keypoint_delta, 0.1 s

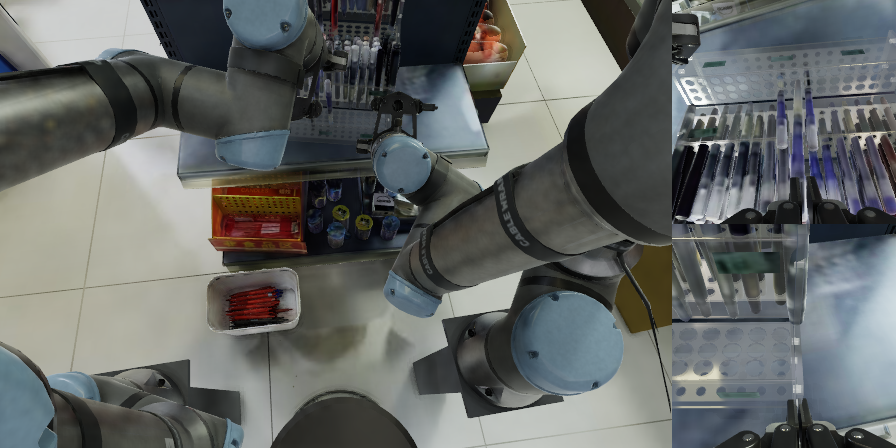R 108 669 494, 6 74 66, 100 -1 -8, 4. L -38 488 524, 10 79 60, -99 0 16, 8. Camera 1250, 0 91 42, 100 0 0

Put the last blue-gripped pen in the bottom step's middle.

R500500500504500500495500501 L500502500509501497492501500
